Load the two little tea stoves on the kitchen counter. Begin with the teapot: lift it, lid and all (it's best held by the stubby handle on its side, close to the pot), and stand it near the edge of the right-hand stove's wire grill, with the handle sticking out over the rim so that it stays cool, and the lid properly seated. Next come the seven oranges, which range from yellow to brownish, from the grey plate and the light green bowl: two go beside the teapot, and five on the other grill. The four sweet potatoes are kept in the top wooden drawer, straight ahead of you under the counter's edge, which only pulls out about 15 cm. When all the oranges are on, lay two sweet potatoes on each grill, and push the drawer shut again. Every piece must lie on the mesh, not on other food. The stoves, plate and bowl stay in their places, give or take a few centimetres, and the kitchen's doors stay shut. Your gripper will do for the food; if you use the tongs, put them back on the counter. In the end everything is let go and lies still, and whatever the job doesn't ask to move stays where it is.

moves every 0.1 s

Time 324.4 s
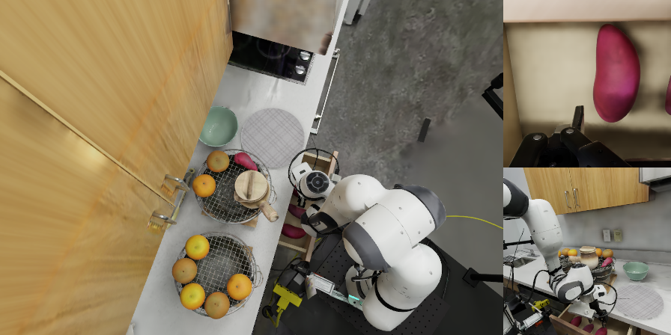C575 R551845321502599512467512406078e573684268

R499505502
R499505502
R499505502
R499504501
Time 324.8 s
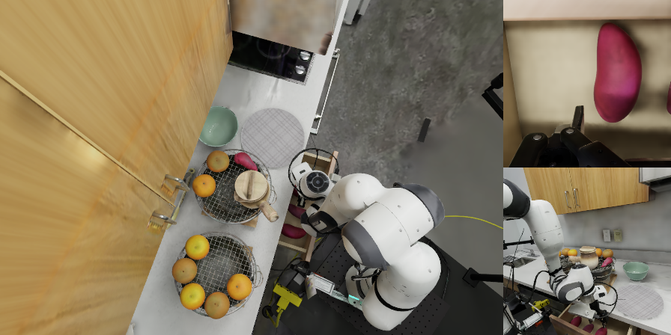C575 R551846322501599512468512406078e573685269

R500502501
hold
hold
hold
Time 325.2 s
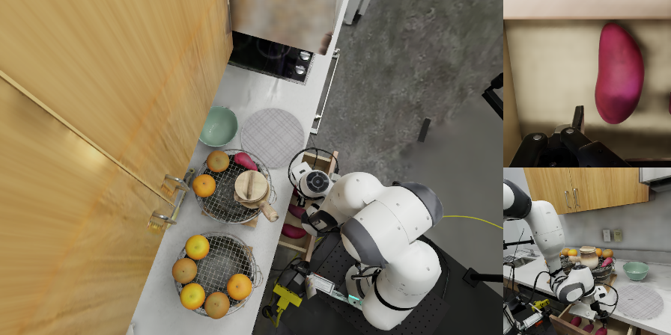C575 R551847322501599512468512406078e573685270

hold
hold
hold
hold
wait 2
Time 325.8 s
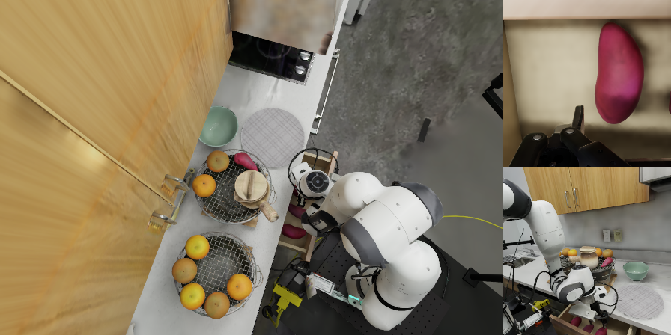C575 R551847322501599512468512406078e573685270

hold
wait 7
R504513499500499500492
R509527499501498500492
R510537500501499500494
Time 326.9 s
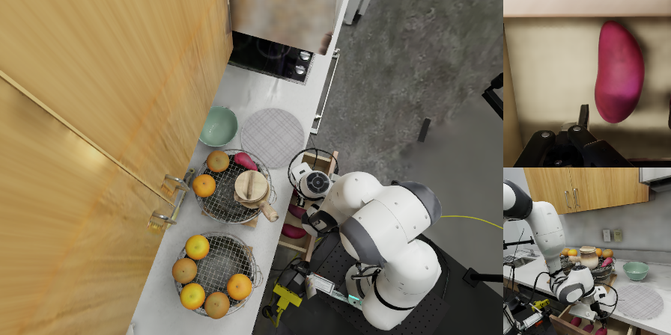C575 R551848322500599513468512406070e571687272

R512545502
R510543504
R506538508
R504531510
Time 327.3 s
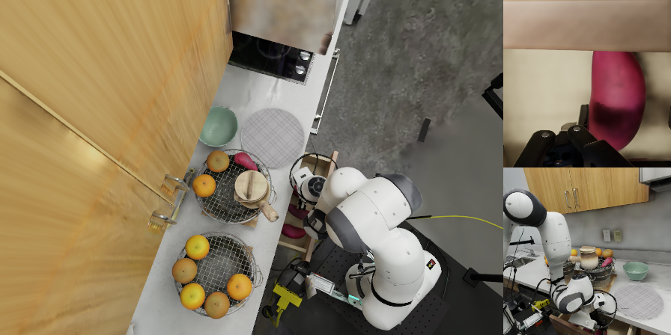C575 R553858321501599513469512406070e566694278

R503525510
R503518508
R503513507
R503510506
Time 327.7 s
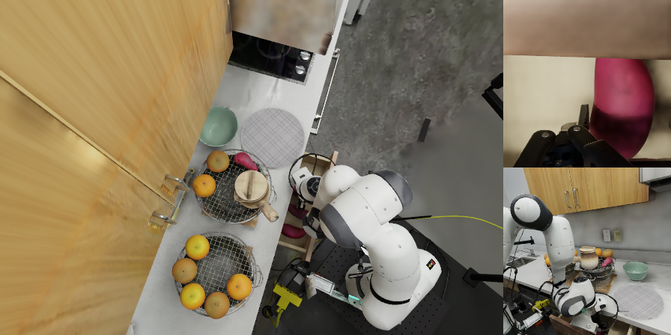C575 R553862322501599513469512406070e564697281

R503508505
R503507505
R503507504
R503507504
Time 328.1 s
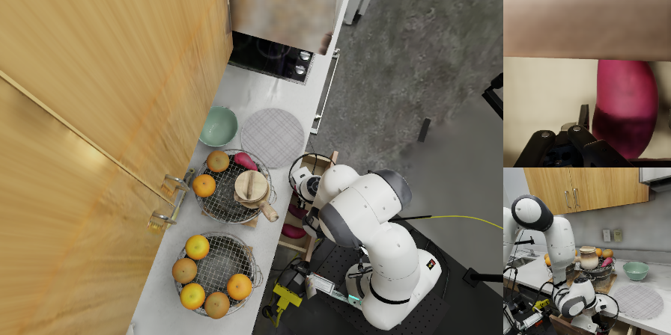C575 R553862322501599513469513406070e563698281

R503506503
R502503502500500500460
R501501501500499500460
R500499500500499500460
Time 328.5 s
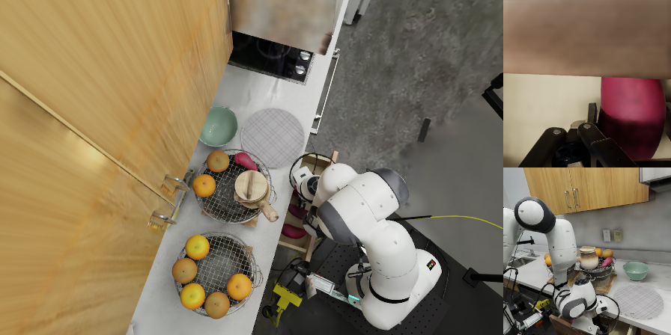C575 R554864323501599513468513406054e563700283

R499498500500499500460
R499498499500499500460
R499498499500499500460
R499498499500499500460
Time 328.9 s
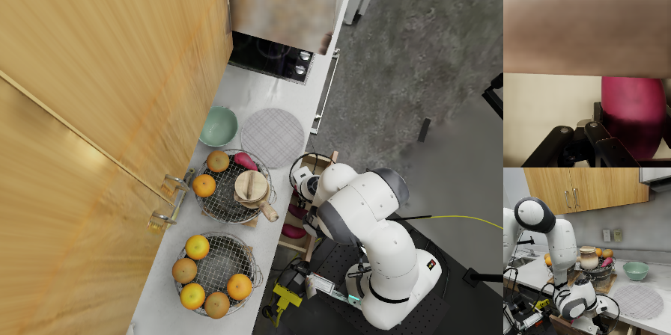C575 R554864323501599513468513406049e563700283

R499498499500499500460
R499498499
R499498499
R499498499
R500498499
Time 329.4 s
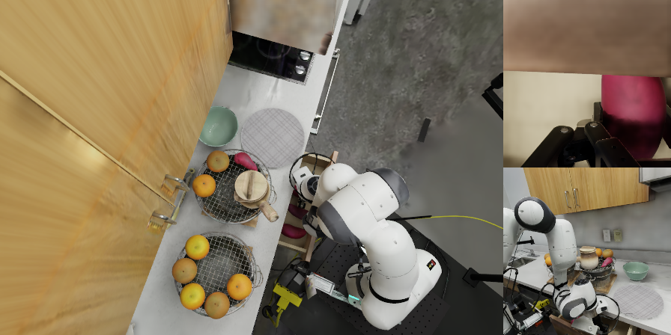C575 R554864323501599513469513406049e563700282

R500491499
R500483499
R500473501
R502464500499501501490
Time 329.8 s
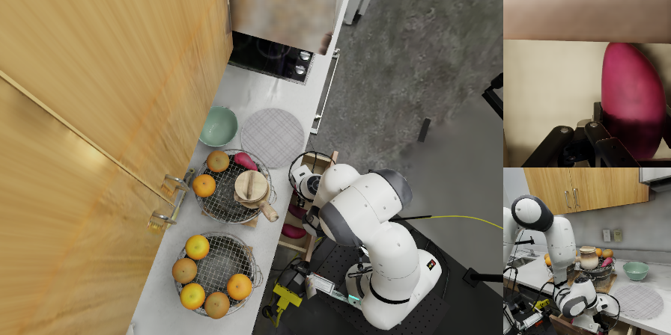C575 R552860325499599515469514406049e565697281

R504458504
R505454508498501499490
R509455510496501491490
R512458510494501484490
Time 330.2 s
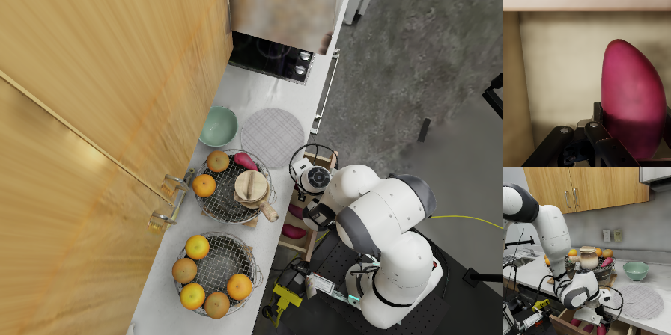C575 R553849328502599513469513406049e572689275

R513465508493500478490
R512470507492499476490
R515473505493499474490
R520475503494500474490
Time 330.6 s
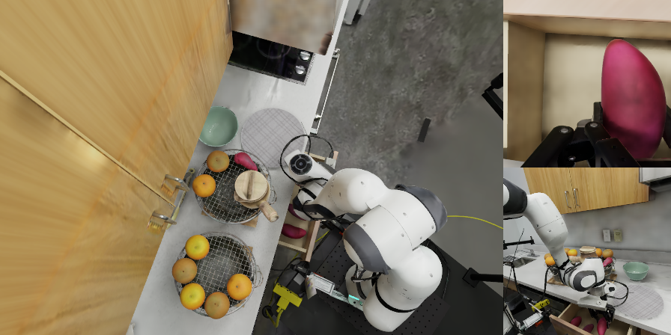C575 R556840330523597505476511404049e573683267

R524471499496500480490
R527467495498500486490
R523460488500500492490
R518454480501499496490
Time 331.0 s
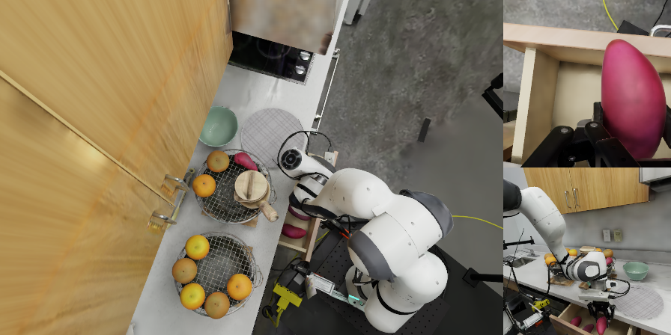C575 R561832330536593503481511402049e576680262

R507448471501499497490
R498444465500500497490
R496438470500501497490
R497434477500502498490
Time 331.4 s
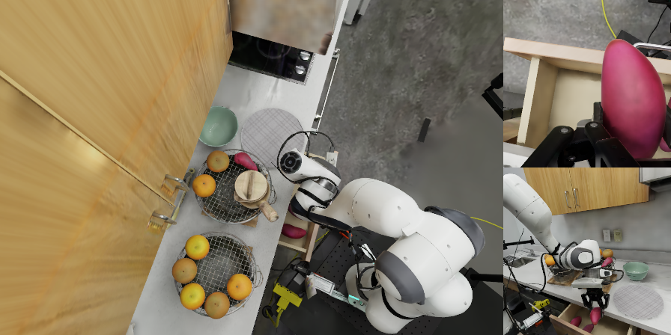C575 R560817324538592504485511402049e586674251

R496433479501502499490
R495433478501502501490
R488432471501502503490
R483432464500502504490
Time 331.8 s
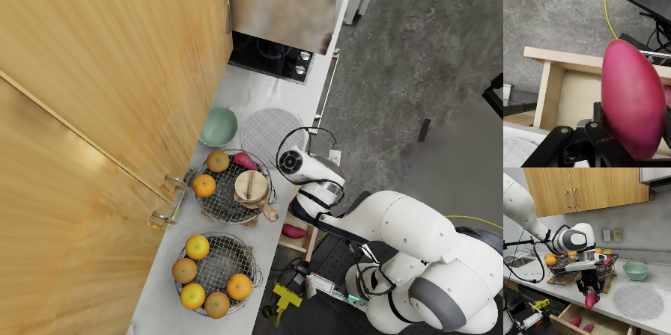C575 R558797321538592507485514402049e599671240

R478433456499502505490
R476434452499503505490
R473436451499503505490
R471437451499504505490
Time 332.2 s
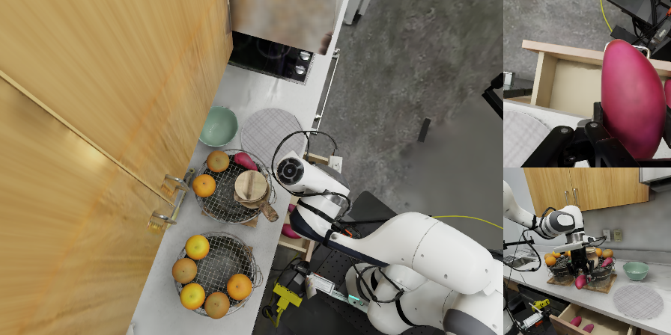C575 R551778310533594509485514402049e611671229

R466441451499504506490
R462444451499503506490
R456450451499503508490
R451455451500503509490
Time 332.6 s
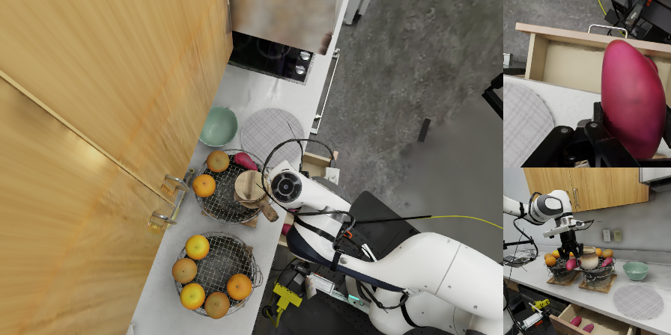C575 R541763300527596511485515402049e618673224

R451466457500502509490
R453474462499502508490
R455481466499502508490
R467489475498503506490
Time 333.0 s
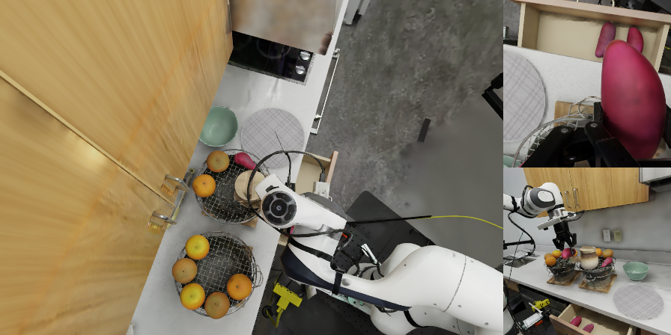C575 R526753289517597515485517403049e620674222

R463493477498503507490
R458496478499502508490
R450497476499502510490
R458499480499502508490
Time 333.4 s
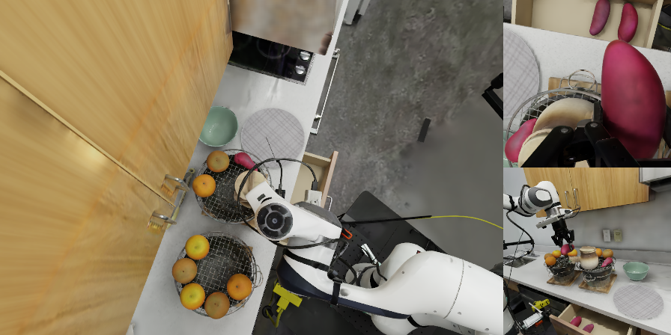C575 R517751285509598517485519403049e619673222

R455501481499502508490
R452503482499502509490
R445504481499501510490
R456505483498502508490
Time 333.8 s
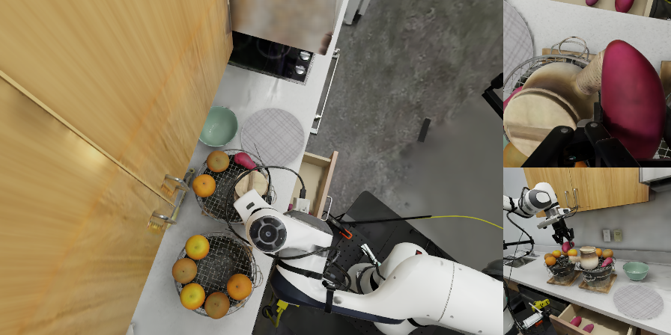C575 R505750282500598520485520403049e616673223

R454508485498502507490
R451511487498502508490
R448512488498502509490
R446517492497503508490
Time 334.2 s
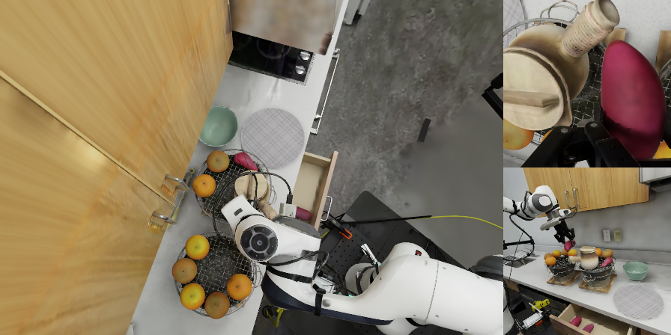C575 R494752281492597523484521404049e611672225

R446521497496503508490
R454519499496503506490
R458523506495504504490
R461527512495505503490
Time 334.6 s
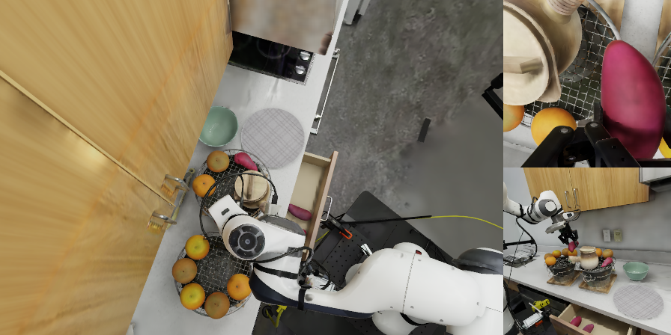C575 R483757282487597522483520404049e603671229

R467524513495505502490
R471529520495505500490
R475532525494506499490
R477531525494506499490
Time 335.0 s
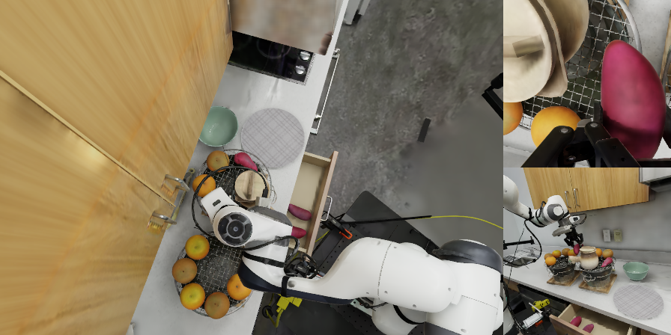C575 R478764288488597521480518404049e595671233

R481533523494505498490
R483532518495504498490
R486530514495503499490
R488521508496502500490
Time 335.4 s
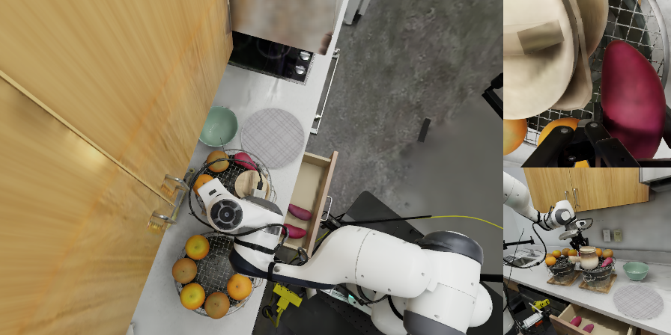C575 R476772295490598519477516404049e587672237

R490519504496501500490
R491517500497501500490
R492517498497501501490
R492517498497501501490
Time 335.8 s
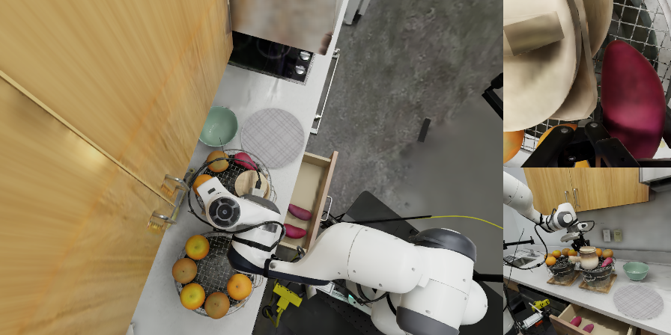C575 R475776296491598518477516404049e585672239

R493517498497501501490
R495517498497501500490
R496517498497501500490
R496517498497501501490
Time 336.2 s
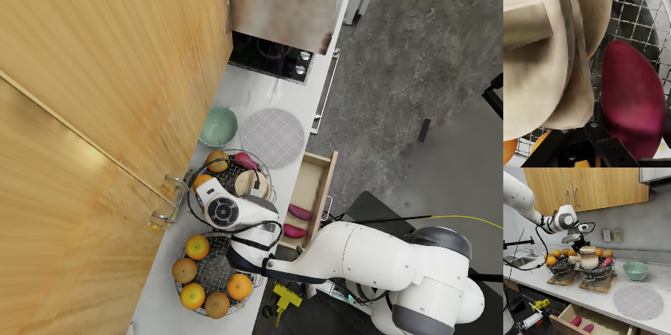C575 R474779296491598518478515404049e583673240

R496514498
R497512498
R498510497
R499508497
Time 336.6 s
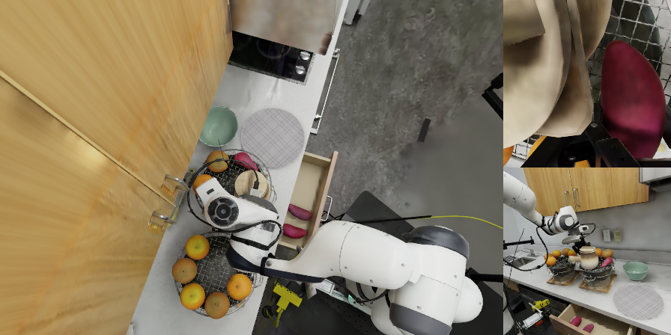C575 R474780296490598517477515404049e582673240

R499507497
R499505498
R499503499
hold
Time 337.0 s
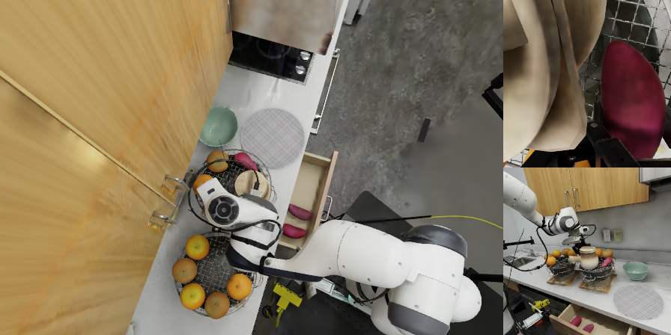C575 R474782295490598516476513404049e582673241

hold
hold
hold
R500500499500500500514
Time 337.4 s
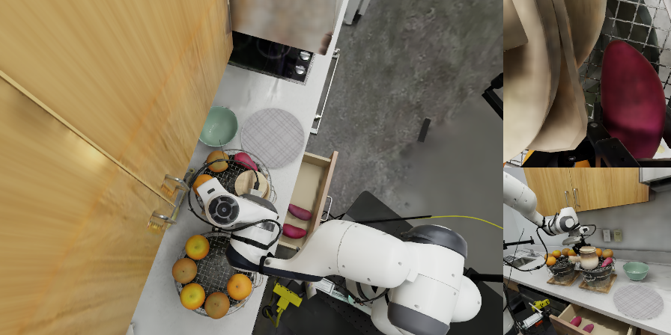C575 R474782295490598516476513404049e582673241

R500500499500500500513
R500500499500500500513
R500500499500500500507
hold
